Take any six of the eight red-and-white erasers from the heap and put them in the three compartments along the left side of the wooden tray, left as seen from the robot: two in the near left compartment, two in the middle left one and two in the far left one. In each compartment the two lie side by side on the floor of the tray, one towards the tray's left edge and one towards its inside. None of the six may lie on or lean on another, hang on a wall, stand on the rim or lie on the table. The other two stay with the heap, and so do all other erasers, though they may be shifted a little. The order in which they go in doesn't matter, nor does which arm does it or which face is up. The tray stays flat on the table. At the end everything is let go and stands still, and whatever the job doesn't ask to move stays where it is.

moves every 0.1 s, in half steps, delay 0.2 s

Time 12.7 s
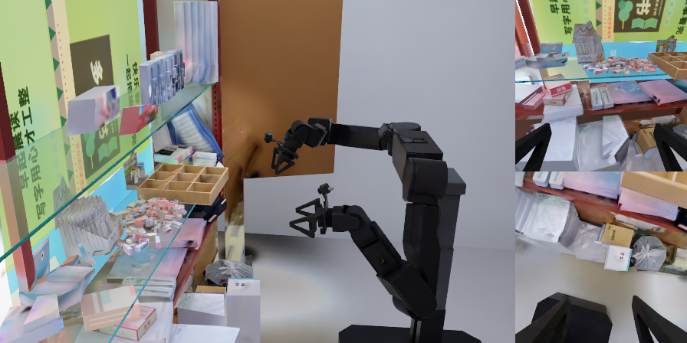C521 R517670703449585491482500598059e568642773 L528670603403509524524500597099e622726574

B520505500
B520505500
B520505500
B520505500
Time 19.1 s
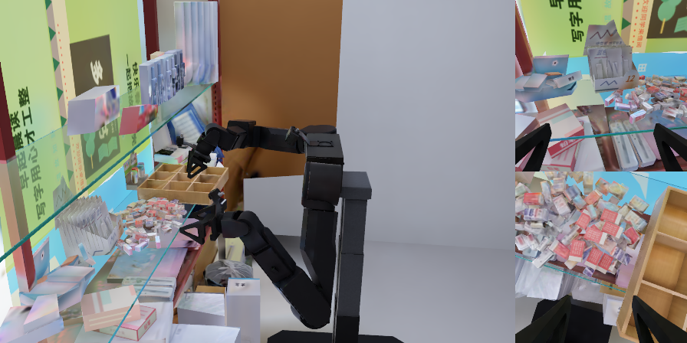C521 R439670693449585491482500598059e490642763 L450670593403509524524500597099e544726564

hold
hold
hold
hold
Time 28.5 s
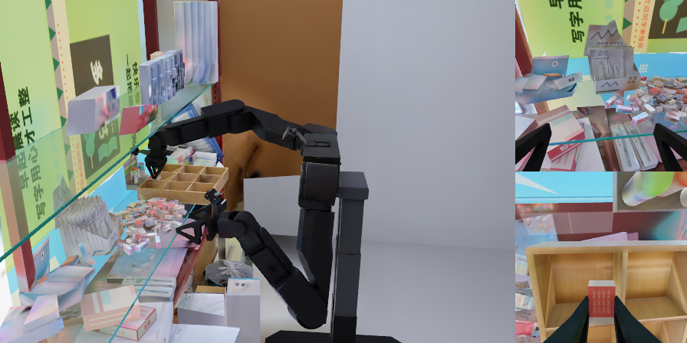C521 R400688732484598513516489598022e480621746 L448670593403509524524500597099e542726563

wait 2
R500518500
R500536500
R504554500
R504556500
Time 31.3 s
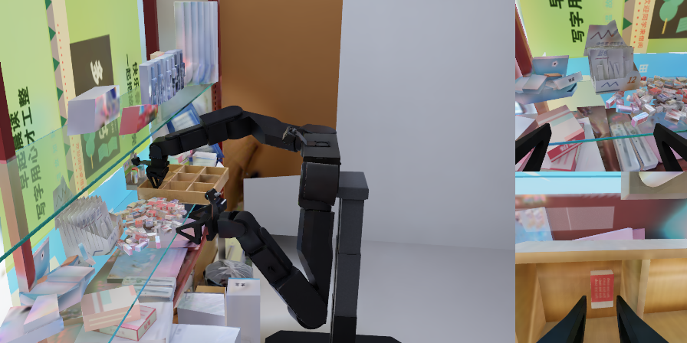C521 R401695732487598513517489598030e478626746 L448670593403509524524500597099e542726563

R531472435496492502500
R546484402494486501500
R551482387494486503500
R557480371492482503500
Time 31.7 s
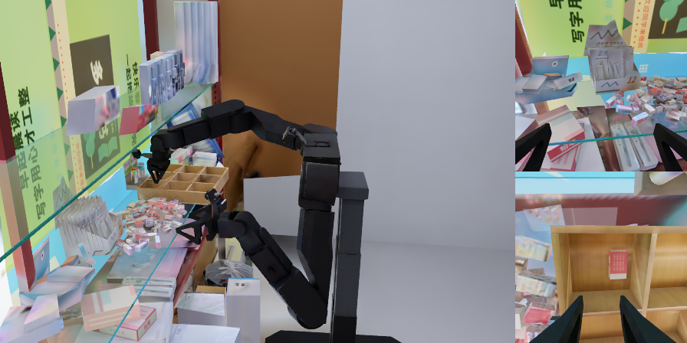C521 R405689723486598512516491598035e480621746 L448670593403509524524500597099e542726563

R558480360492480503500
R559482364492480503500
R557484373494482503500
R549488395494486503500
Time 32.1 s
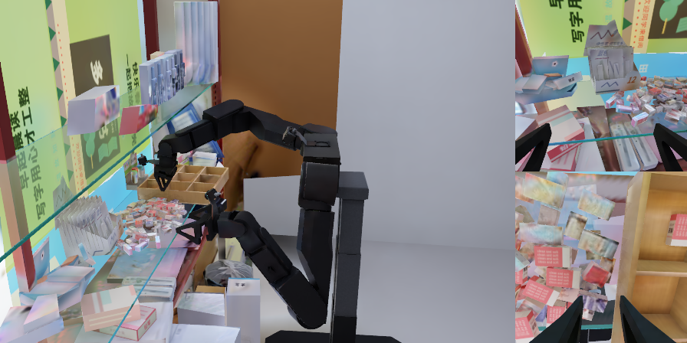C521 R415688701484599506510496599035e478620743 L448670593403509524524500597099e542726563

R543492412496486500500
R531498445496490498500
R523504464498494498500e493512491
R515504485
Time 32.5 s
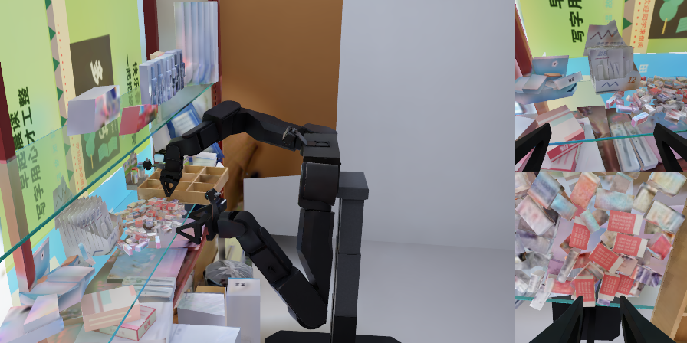C521 R423685682482598501502499600035e476619737 L448670593403509524524500597099e542726563

R507504493
R506500497
R506498497
R506498497
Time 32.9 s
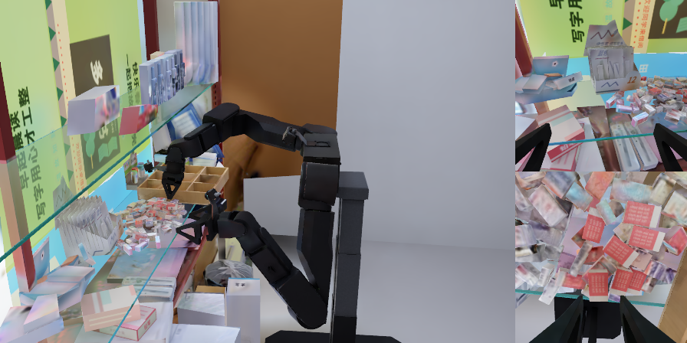C521 R424686679482598500501500600035e475621736 L448670593403509524524500597099e542726563

R506498497
hold
hold
hold
hold
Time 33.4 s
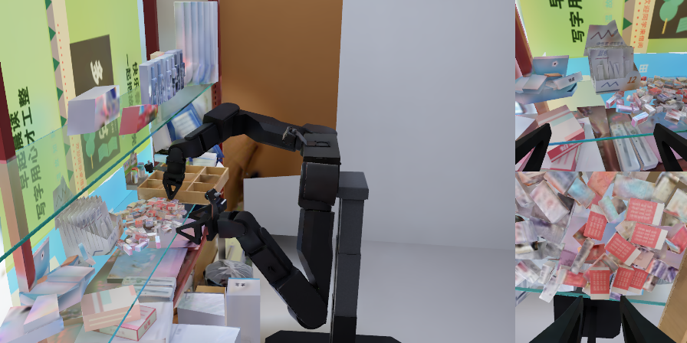C521 R425686679483598500500500600035e475621736 L448670593403509524524500597099e542726563

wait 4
R498510500
R500524500
R502536500
R506548497
R504544498
R504536500
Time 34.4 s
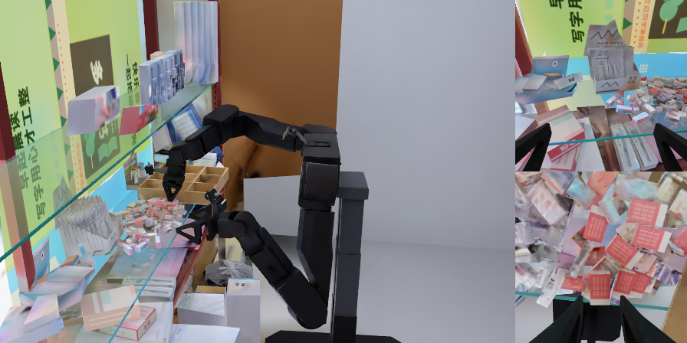C521 R425689679481598500500500600035e474623736 L448670593403509524524500597099e542726563

R502526500
R502520500
R502514500
R500510500
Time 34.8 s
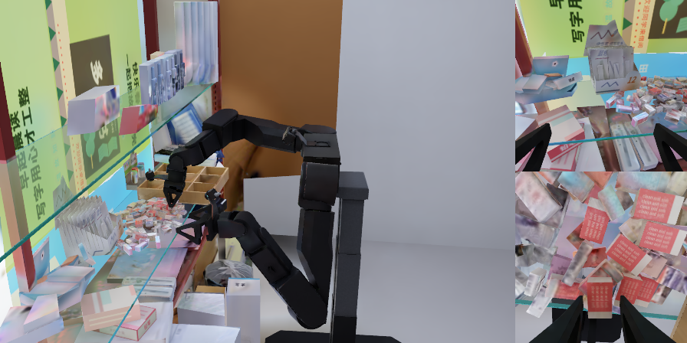C521 R425694679482598500500500600035e473627736 L448670593403509524524500597099e542726563

R502510500
R500510500
R500508498
R500504500
hold
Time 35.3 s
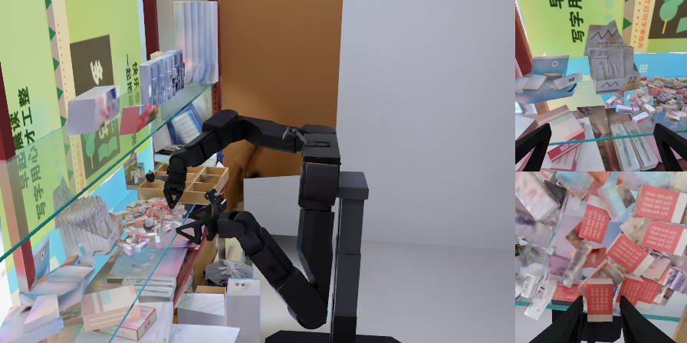C521 R425695679482598500500500600035e473627736 L448670593403509524524500597099e542726563

hold
R500502498500500500483
R500502500500500500483
R500500500500500500490
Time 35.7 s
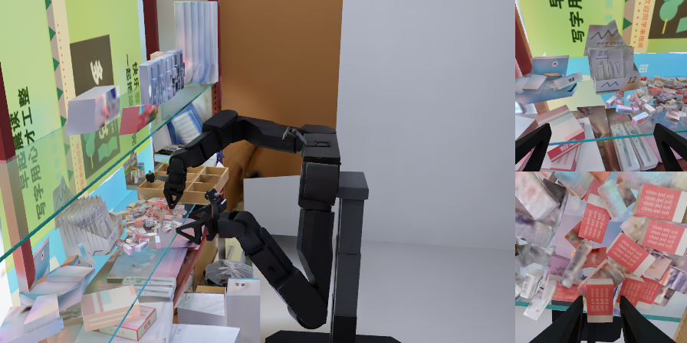C521 R425695679482598500500500600032e473628736 L448670593403509524524500597099e542726563

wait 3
R500488500500500500506
R500478500
R495458506
R489440513
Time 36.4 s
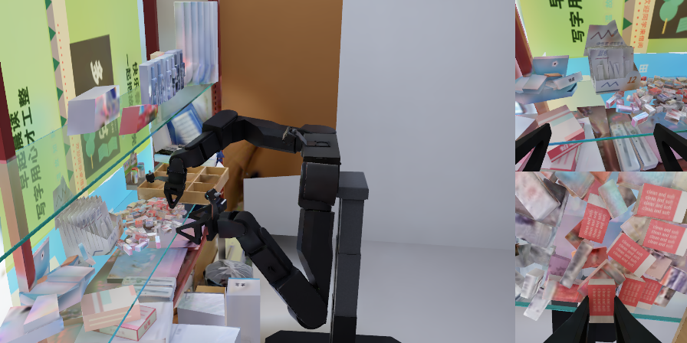C521 R425696679483599500500500600022e473627736 L448670593403509524524500597099e542726563

R473442536499504506500
R461458558497508506500
R452482592494514503500
R439486610494518503500
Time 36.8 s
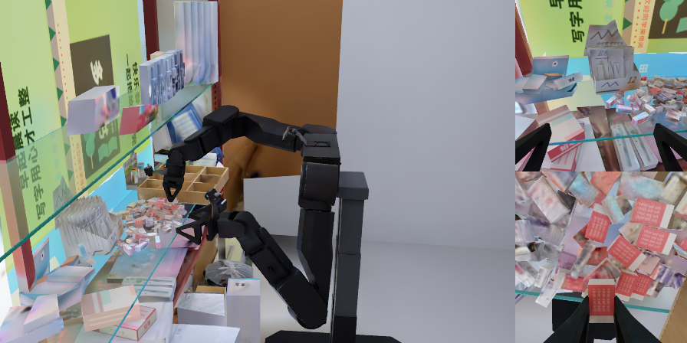C521 R424689680483598499498501600022e475623737 L448670593403509524524500597099e542726563

R432490624496520502500
R432492626496518502500
R434492626496518502500
R436496626494520501500e515516531
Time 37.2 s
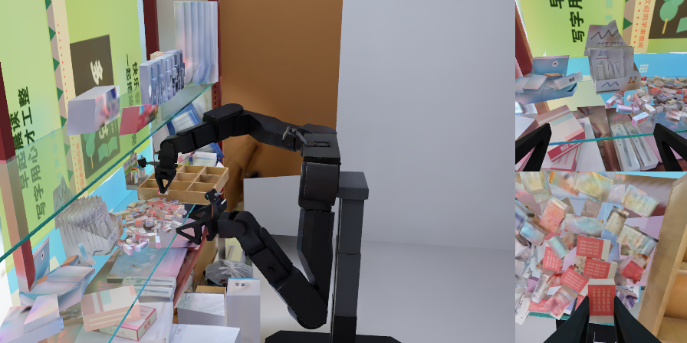C521 R413687696482598495504506600022e478624745 L448670593403509523524500597099e542726563

R447504609496518500500e508520519
R457512590494516499500
R471504561496510500500
R480498544498510502500
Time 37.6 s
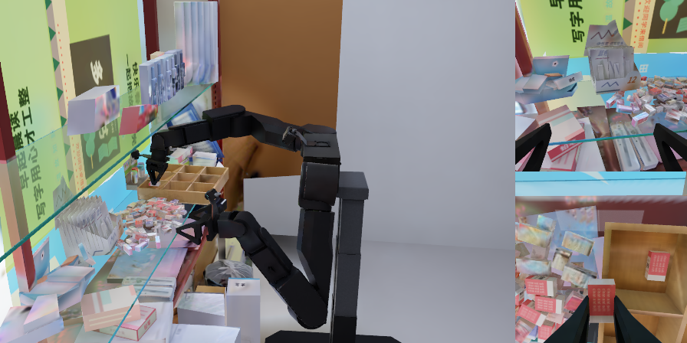C521 R402688716481598494512509599022e480626750 L448670593403509523524500597099e542726563

R492496525
R497498514
R499498510
R499498510
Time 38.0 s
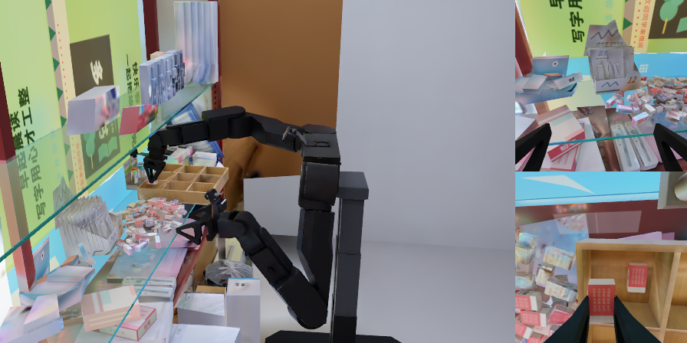C521 R399688722481598494516509598022e480627750 L448670593403509523524500597099e542726563

R499498508
R499498508
R501498508
R501498508
R501498506
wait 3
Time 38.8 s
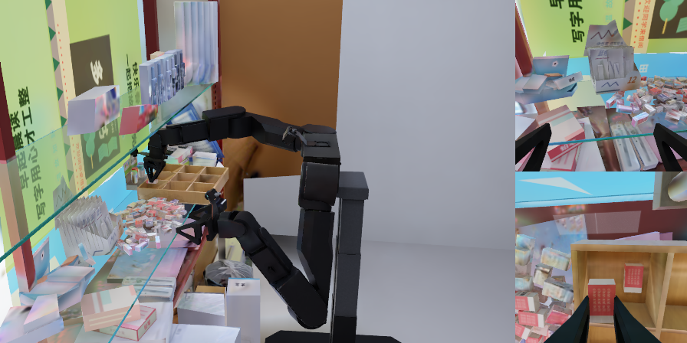C521 R399688723481598494516510598022e480627750 L448670593403509523524500597099e542726563

R500518500
R500536498
R504554500
R506560499
R504550500
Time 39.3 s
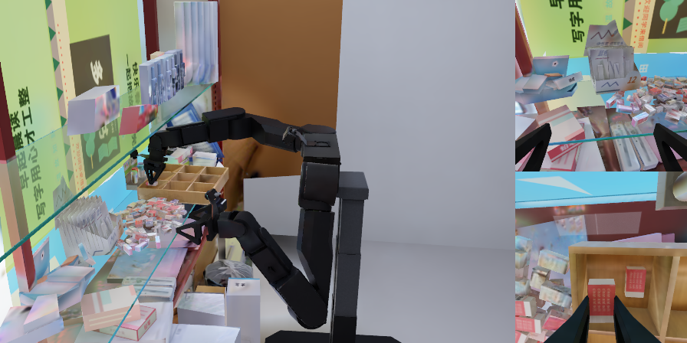C521 R399692723480598493516510598022e480629750 L448670593403509523524500597099e542726563

R502540500
R500526500
R500516500
R498506498500500500514
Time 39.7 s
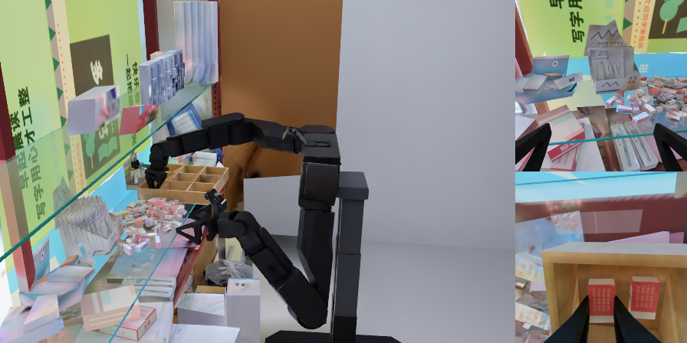C521 R400701723481598493516510598022e479634751 L448670593403509523524500597099e542726563

R500502496500500500507
hold
R499502494
R499502494
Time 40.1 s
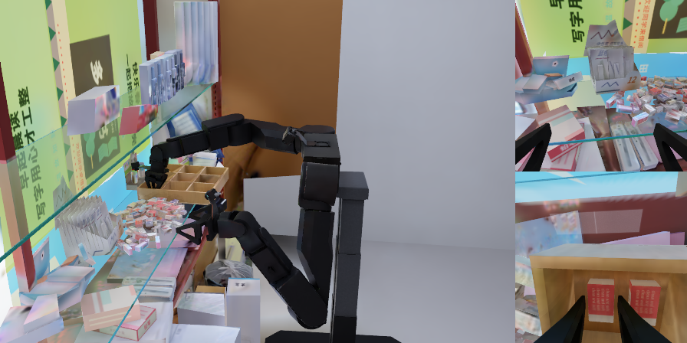C521 R400702723481598493517510598030e479635751 L448670593403509523524500597099e542726563

R499502494
hold
hold
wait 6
R500488500
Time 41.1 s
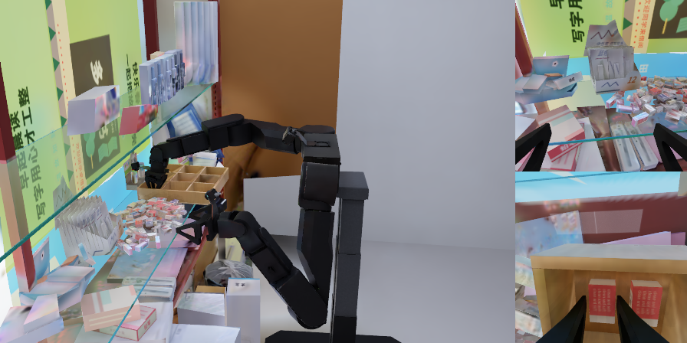C521 R400702723481598493516510598029e479635750 L448670593403509523524500597099e542726563

R500476500
R498446500
R496420500
R495406492500502504523
R500414482500506504523
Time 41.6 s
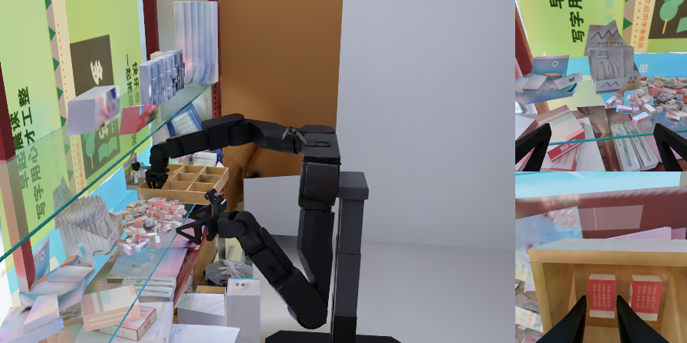C521 R401700723484598493517510598029e479634750 L448670593403509523524500597099e542726563

R516450452502512498514
R526472426502516496500
R535480393501518494500
R538480382501522494500
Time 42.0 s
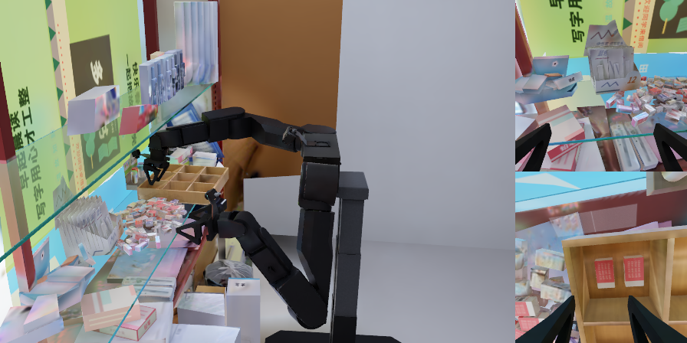C521 R402690721484599497529508595051e479628748 L448670593403509524524500597099e542726563

R538478380501522494500
R538478382501524492500
R531484401501520494500
R527490415502518496500
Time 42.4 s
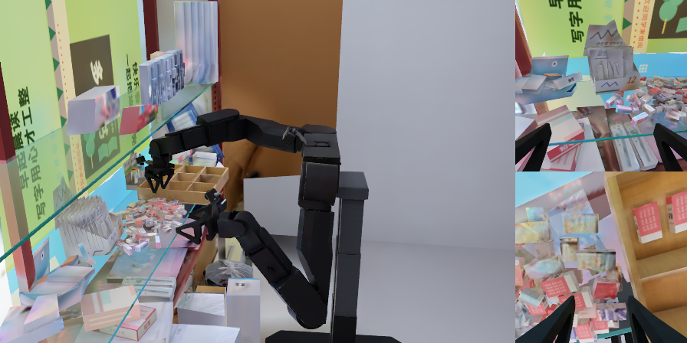C521 R410690701490600502549503587051e474627737 L448670593403509524524500597099e542726564

R520496448500514496500
R513502467498508496500
R507506489498506496500
R504506500
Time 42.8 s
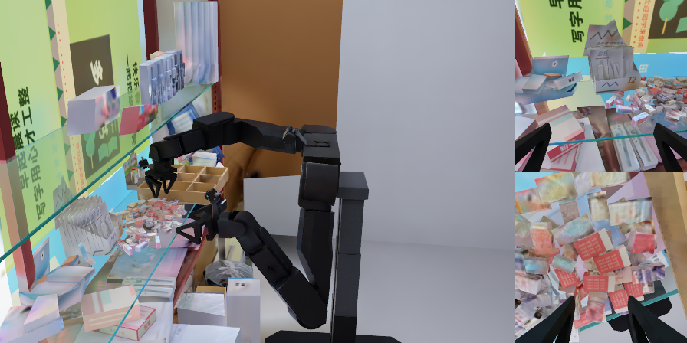C521 R414688686492600505558500581051e470627726 L448670593403509524524500597099e542726563

hold
hold
hold
R502512500
R500524502
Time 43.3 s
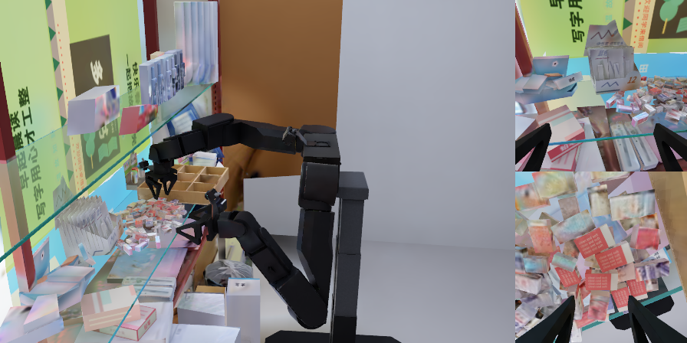C521 R415689685493600505559500580051e470628725 L448670593403509524524500597099e542726563

R502538502
R502542502
R500534504
R496526504
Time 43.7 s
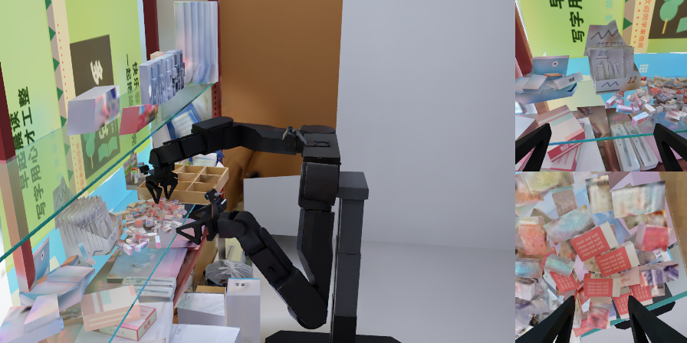C521 R415694685494600504560500580051e469632726 L448670593403509524524500597099e542726563

R496514504
R496508504
R496502504
R496500504
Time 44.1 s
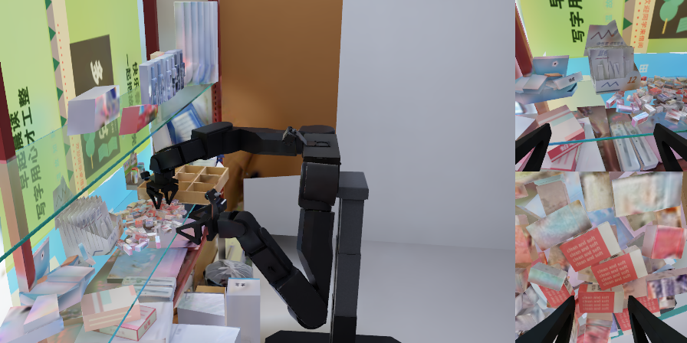C521 R416699685495600504560500580051e469636726 L448670593403509524524500597099e542726563

R496500504
R496500504
R496500504
hold
hold
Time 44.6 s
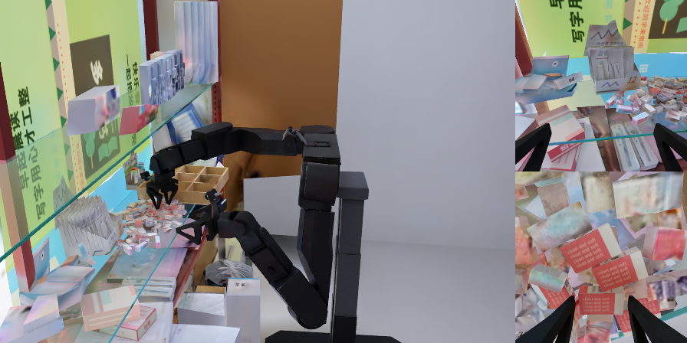C521 R415699685495600504560500580051e469636726 L448670593403509524524500597099e542726563

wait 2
R500500500500500500483
R500500500500500500483
R500500500500500500491
R500500500500500500495
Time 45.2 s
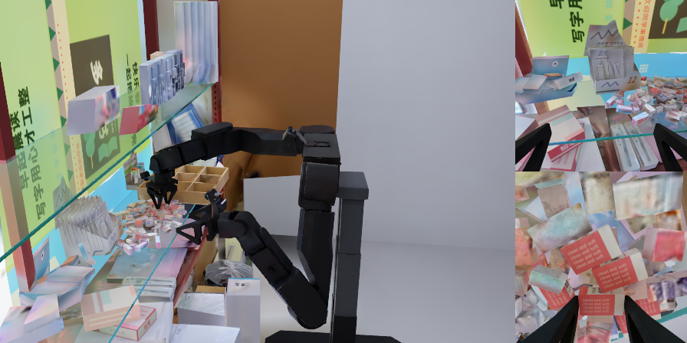C521 R415699685494600504560500580041e469636726 L448670593403509524524500597099e542726563

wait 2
R500488500500500500506
R500476500
R498450504
R499426506500496502500
R498426524502484504500
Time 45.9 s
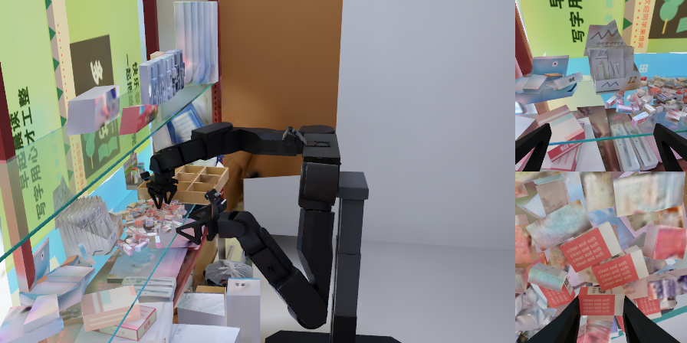C521 R416698685496600503560500580039e469635726 L448670593403509524524500597099e542726563

R502446542502474504500
R516478567504462500500
R523490578504452498500
R532488592504436498500
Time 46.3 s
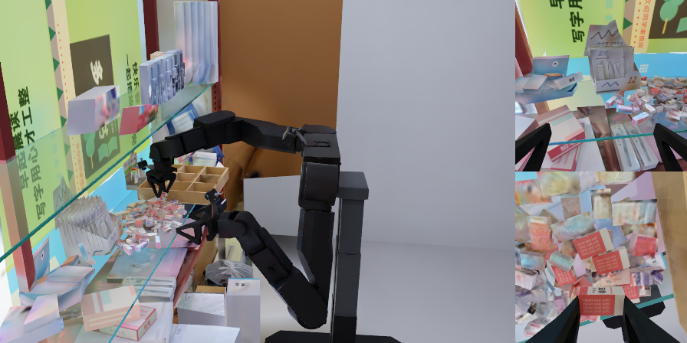C521 R415689689494600502548501588039e472626731 L448670593403509523524500597099e542726563

R534484597506426499500
R547484600506418499500
R552488594504412500500
R561490579504410498500e571468578
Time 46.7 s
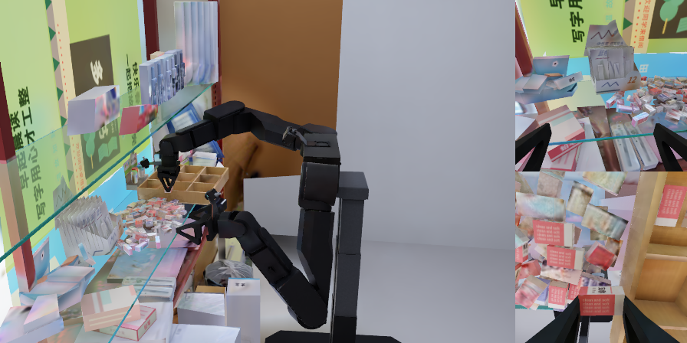C521 R420689705495600500499500600038e481621748 L448670593403509523524500597099e542726563

R564490569504412498500e566470563
R565486551506414499500
R565490537502416498500
R562494525502426498500
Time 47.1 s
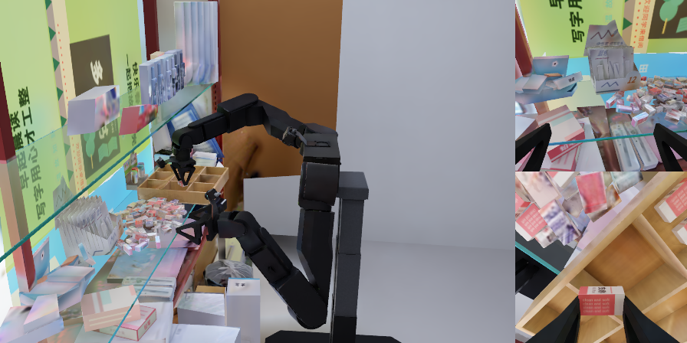C521 R431688719497600500436498577038e494618764 L448670593403509524524500597099e542726563

R556492515502436498500
R547492504502448500500e521478508
R538492499502460502500e514476503
R528492502504472500500
